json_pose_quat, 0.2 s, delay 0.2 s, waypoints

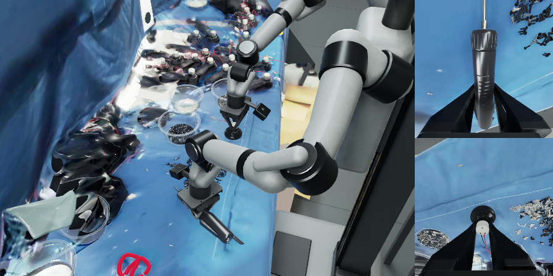R 352 -43 42, -1 0 -100, 17 99 -1, 23. L 348 305 16, 0 0 -100, -52 -85 0, 33. Camera 121 926 900, 23 -70 -68, -95 -32 0
{"right": {"position": [0.352, -0.043, 0.042], "rotation": [0.003, -0.083, -0.997, 0.003], "gripper": 0.023}, "left": {"position": [0.348, 0.305, 0.016], "rotation": [0.002, 0.963, -0.271, 0.001], "gripper": 0.033}}

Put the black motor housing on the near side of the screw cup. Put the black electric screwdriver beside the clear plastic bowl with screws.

{"right": {"position": [0.357, -0.047, 0.057], "rotation": [0.003, -0.083, -0.997, 0.002], "gripper": 0.000}, "left": {"position": [0.347, 0.306, 0.031], "rotation": [0.001, 0.962, -0.272, 0.001], "gripper": 0.000}}
